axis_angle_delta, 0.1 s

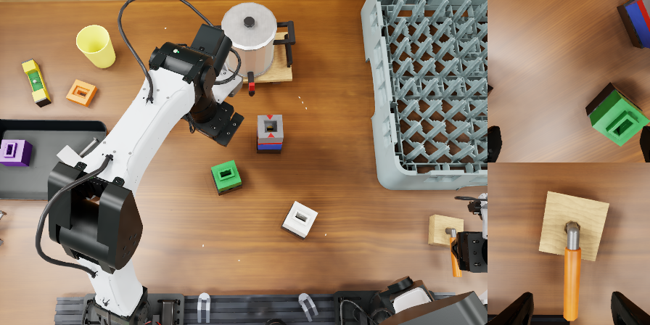R 110 -401 100, 19 1 -98, -1 -100 -1, 54. L 354 95 138, 6 -7 -100, -54 -84 3, 91. Camera 33 24 898, 30 0 -95, -1 -100 -1

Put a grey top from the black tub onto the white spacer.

right position: 0.0 0.0 0.0
left position: -1.2 3.3 0.2; rotation: -0.14 0.10 0.99 20.7; gripper: 9.2
